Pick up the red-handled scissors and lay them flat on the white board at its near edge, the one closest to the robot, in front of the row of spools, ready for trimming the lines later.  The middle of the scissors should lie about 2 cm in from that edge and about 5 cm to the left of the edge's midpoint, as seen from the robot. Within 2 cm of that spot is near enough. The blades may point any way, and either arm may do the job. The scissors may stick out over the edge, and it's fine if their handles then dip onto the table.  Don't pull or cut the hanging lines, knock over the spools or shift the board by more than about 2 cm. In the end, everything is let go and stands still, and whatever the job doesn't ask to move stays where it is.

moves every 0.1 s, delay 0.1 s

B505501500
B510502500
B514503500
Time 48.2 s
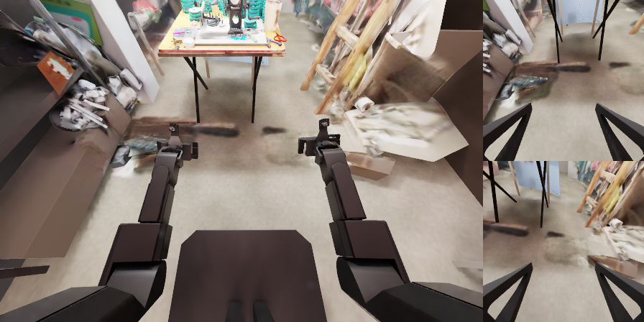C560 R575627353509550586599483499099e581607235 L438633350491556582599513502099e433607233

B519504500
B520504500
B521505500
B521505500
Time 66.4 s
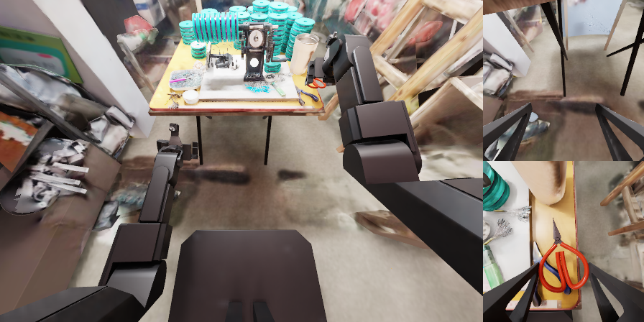C560 R572592390499587548600503497075e585574293 L438633350491556582599513502099e434607233

R506493501
R503494501
R501495502
R501498501
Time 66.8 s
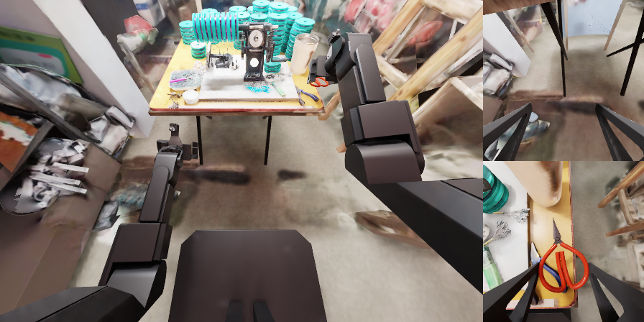C560 R574590390500587550600502496075e586573292 L438633350491556582599513502099e434607233

hold
hold
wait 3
R489499497500499500500
R478499495500498500500
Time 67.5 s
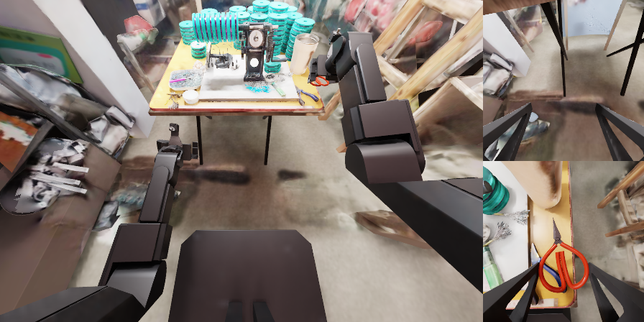C560 R574590390501587550600501496075e586573292 L438633350491556582599513502099e434607233

R464498492501496501500
R454502489500495502500
R451504488500495502500
R453503489500495501500
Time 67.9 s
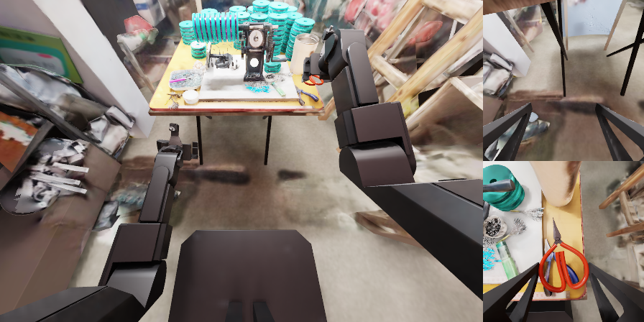C560 R565587388501587550600500498075e583575292 L438633350491556582599513502099e434607233

R454501490500495501500e485507500
R453502490500495502500e484506500
R452504489500495502500
R451506489500495502500
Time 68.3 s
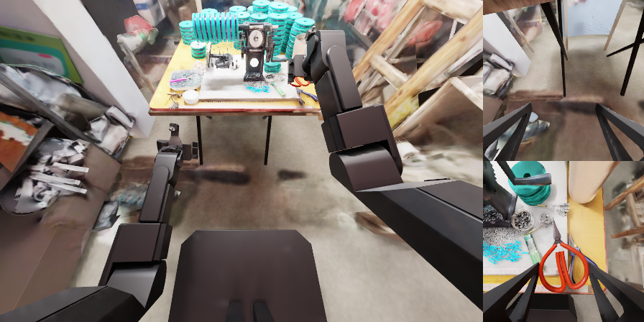C560 R552587385499586551600500502075e577577293 L438633350491556582599513502099e434607233

R450506489499494501500
R453506490499495501500
R453506491499496502500
R452508491499495502500e482501503
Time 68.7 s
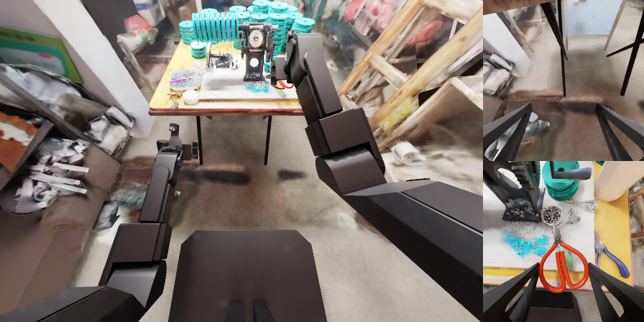C560 R537587382497586551600500506075e570578293 L438633350491556582599513502099e434607233

R452510491499495501500e483499504
R455510492499495500500
R454507494499495501500
R455509494498496501500
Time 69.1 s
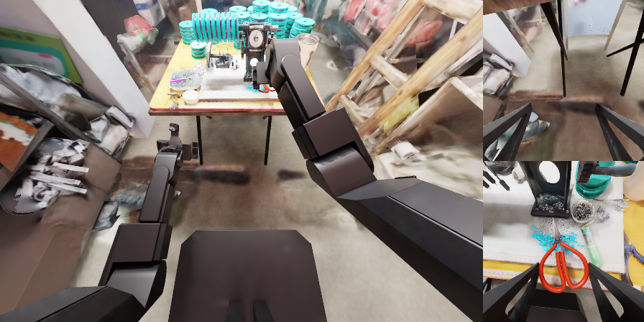C560 R522589380494586551599500512075e564578294 L438633350491556582599513502099e434607233

R462509496498497501500
R468508496498497501500e489492507
R473507497e494490508
R481506498499497499500
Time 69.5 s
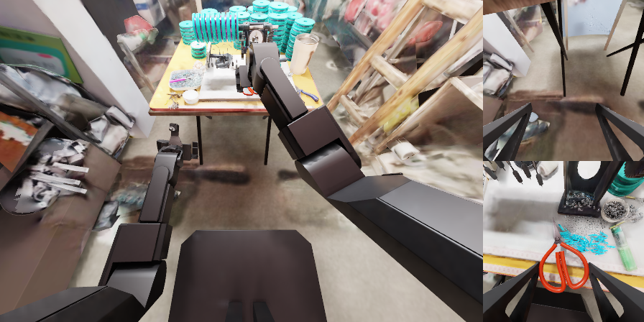C560 R508590378491586550599502515075e557577296 L438633350491556582599513502099e434607233

R486507498
R485508496
R482506496e497493506
R482505496499498501500e498491507
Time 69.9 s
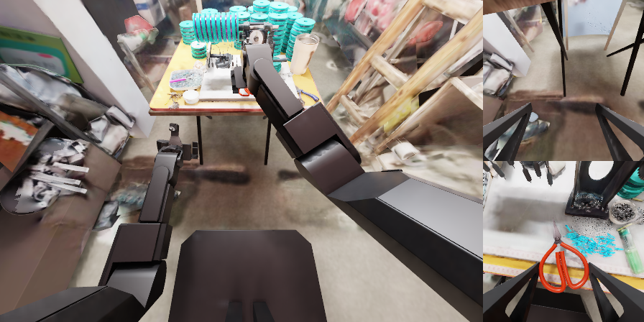C560 R505591378491586550599501516075e556575297 L438633350491556582599513502099e434607233

R488503499500497498500
R494506500
R494507499
R493506498e500495504
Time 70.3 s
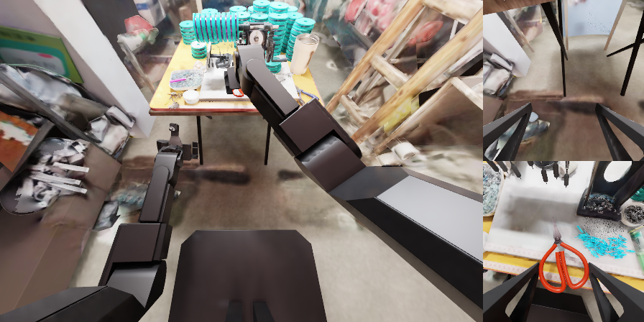C560 R501591378491586551598500518075e556572299 L438633350491556582599513502099e434607233

R494504498e501495504
R498503499
R502504501
R502505500
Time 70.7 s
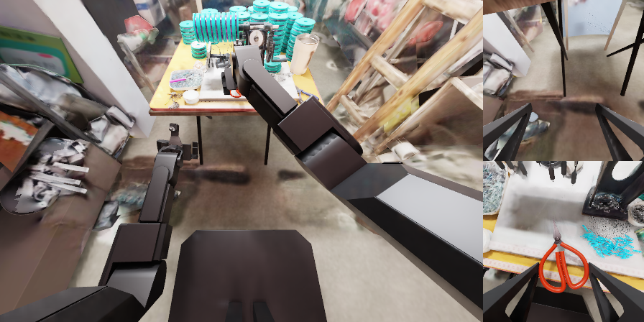C560 R499591377490586550598501519075e556571300 L438633350491556582599513502099e434607233

R501504500
R501504500
R500503500
R499502499
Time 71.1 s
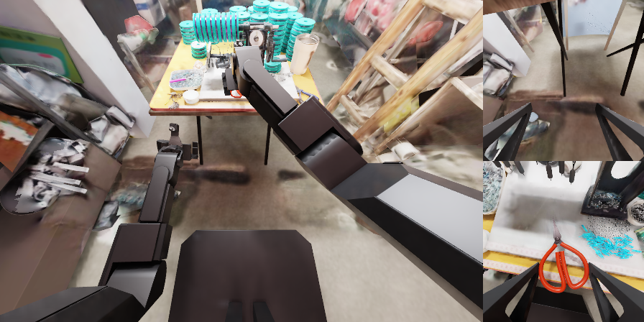C560 R499592377490586550598501518075e556571300 L438633350491556582599513502099e434607233

hold
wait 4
R499505499
R499508499
R499511498
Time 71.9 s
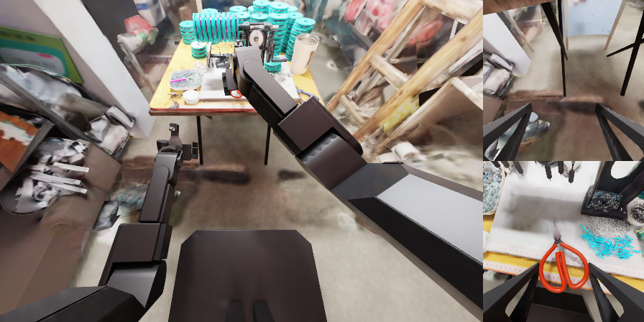C560 R499592378490586550598501518075e556571300 L438633350491556582599513502099e434607233

R499512498e504497502
R500511498e506495503
R504508501501499497500
R507505504
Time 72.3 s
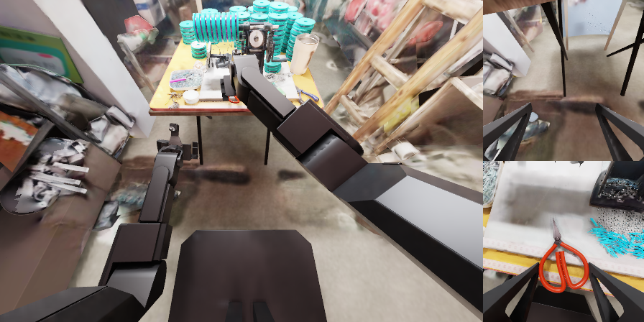C560 R497597376488586549598503519075e556571300 L438633350491556582599513502099e434607233

R505504503
R504503501
R504503501
R504503501
R504503501
R504503501
R504503501
R504503501
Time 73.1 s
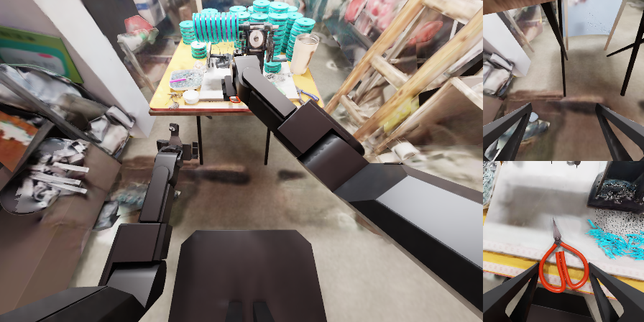C560 R498597377489586550598502519075e557571300 L438633350491556582599513502099e434607233

R504503501500501499514
R503502501500501499514
R503502500499501499510
R502502500
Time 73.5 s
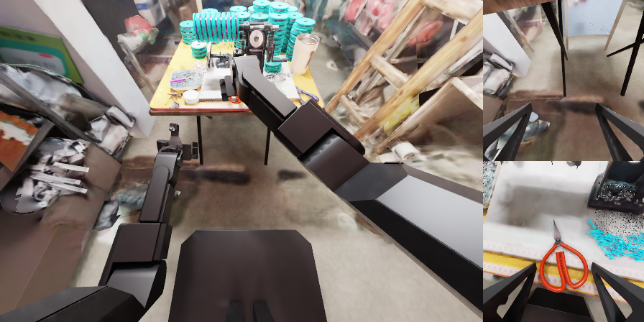C560 R498597377489586550598502519087e557571300 L438633350491556582599513502099e434607233

R502502500
hold
R501493499
R501484498
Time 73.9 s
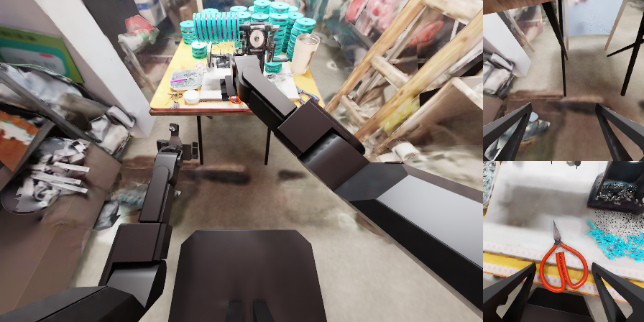C560 R499597377490587549598501518088e557570300 L438633350491556582599513502099e434607233

R500473495
R497462492503498501500
R492453485505497502500e515483510
R492450480506497502500e517479512
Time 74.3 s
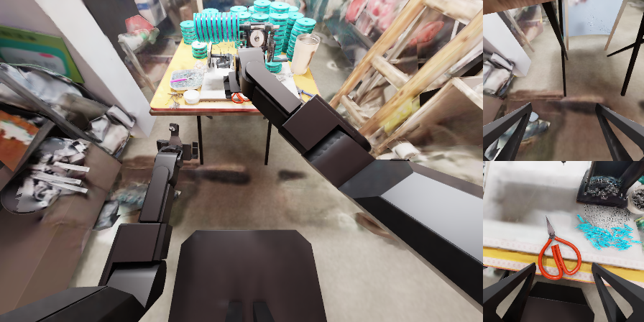C560 R502592374493589545599500515088e560568302 L438633350491556582599513502099e434607233

R493457481506495501500
R490466484505496502500
R489479489503496502500
R490485495503496501500e503490505
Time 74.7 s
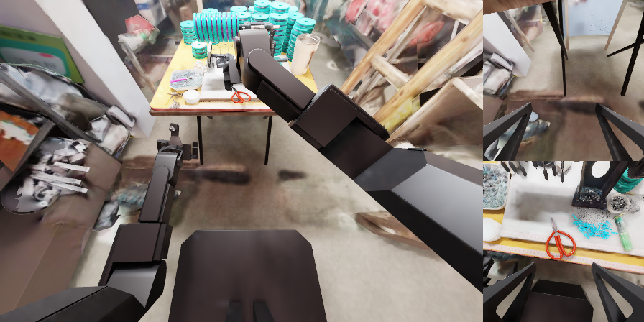C560 R503581368493588548599500515088e565563305 L438633350491556582599513502099e434607233

R492490496502497502500
R492490496503497501500
R491490496502497502500
R490490496502497502500
